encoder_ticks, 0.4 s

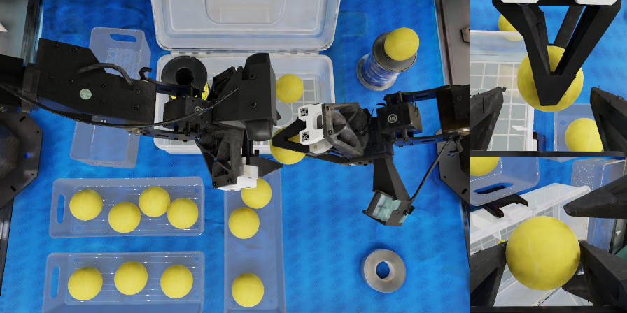R joints 3 -14 45 0 11 -88, -14 -72 172, -3 75 -66, 0 66 75, 52. L joints -1 5 20 1 15 -4, -11 -47 186, -1 -76 -65, -100 -2 4, 62. Camera -137 10 678, 20 0 -98, 1 -100 0
2081,1884,2558,2050,2172,1042,52,2035,2101,2281,2054,2220,2000,62

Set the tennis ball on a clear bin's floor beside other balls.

2080,1882,2546,2052,2171,1050,47,2034,2127,2255,2053,2217,1998,62
